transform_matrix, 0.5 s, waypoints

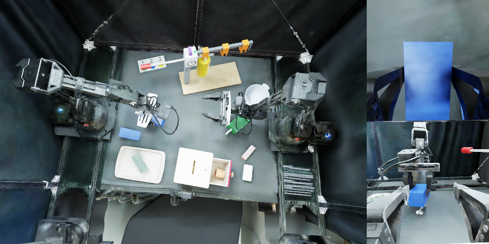R 46 -45 188, 0 97 26, 100 0 0, 64. L 8 167 88, -5 -29 -95, -97 22 -2, 54. Camera -275 21 1054, 27 2 -96, 7 -100 0
right matrix: -0.003 1.000 -0.003 0.046 -0.257 0.002 0.966 -0.045 0.966 0.004 0.257 0.188; gripper: 0.064
left matrix: -0.219 -0.974 -0.053 0.008 -0.930 0.224 -0.292 0.167 0.296 -0.015 -0.955 0.088; gripper: 0.054

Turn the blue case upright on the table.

right matrix: -0.004 1.000 -0.003 0.046 -0.257 0.002 0.966 -0.045 0.966 0.005 0.257 0.188; gripper: 0.065
left matrix: -0.124 -0.992 0.015 0.014 -0.610 0.064 -0.790 0.104 0.782 -0.107 -0.613 0.151; gripper: 0.013
